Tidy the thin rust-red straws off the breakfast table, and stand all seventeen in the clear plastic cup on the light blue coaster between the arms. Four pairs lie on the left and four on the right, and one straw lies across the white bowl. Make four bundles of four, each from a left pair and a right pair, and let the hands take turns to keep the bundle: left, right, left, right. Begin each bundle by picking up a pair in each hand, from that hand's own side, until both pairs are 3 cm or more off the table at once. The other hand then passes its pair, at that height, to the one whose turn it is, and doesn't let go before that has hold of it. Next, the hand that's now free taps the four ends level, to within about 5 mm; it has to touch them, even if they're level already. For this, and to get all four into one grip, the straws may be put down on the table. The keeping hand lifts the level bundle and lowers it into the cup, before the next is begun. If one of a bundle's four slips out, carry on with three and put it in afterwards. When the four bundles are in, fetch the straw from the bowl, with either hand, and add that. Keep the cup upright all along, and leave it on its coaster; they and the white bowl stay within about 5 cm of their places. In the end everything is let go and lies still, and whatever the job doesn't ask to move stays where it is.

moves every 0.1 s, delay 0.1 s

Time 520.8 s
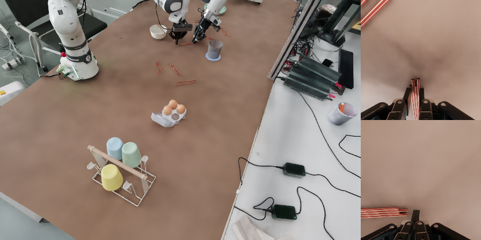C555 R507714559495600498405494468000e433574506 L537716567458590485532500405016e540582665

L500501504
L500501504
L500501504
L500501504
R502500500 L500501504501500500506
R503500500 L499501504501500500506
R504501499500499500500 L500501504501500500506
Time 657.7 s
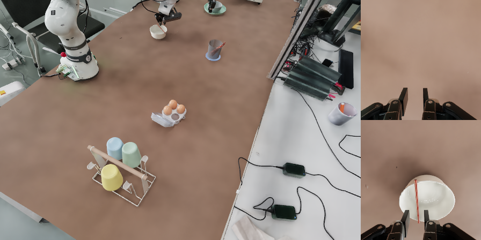C555 R482694582480591535414501450027e423563496 L565685616500600506506507400027e512552695

R499519504
R499519504
R500517503
R501516503
R501514502
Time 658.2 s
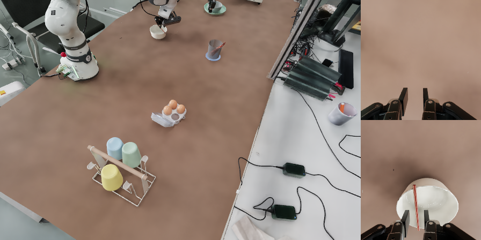C555 R482700583480591536413500450027e427565496 L565685616500600506506507400027e512552695

R502513502
R502513501
R502513501
R503511500
R503510500
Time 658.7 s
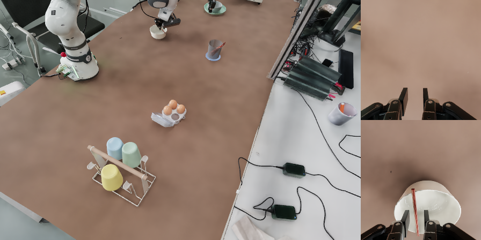C555 R481703583479591537413500450027e429567497 L565685616500600507506507400027e512552695

R503508500
R504506500
R504505500
R504505500
R503505500
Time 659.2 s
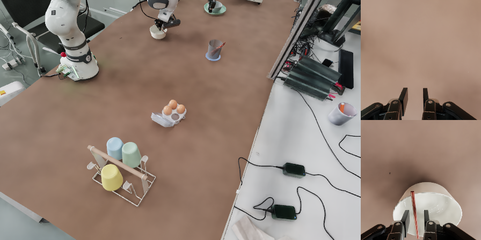C555 R481704583480591537413500450027e429567497 L565685616500600507506507400027e512552695

R503504500
R502503500
hold
hold
hold
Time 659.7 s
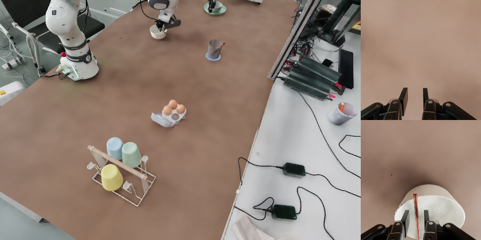C555 R482705584480591536414501449027e430568498 L565685616500600507506507400027e512552695

hold
hold
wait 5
R499498499499500501473
R499498499499500501473
R499498500499500501474
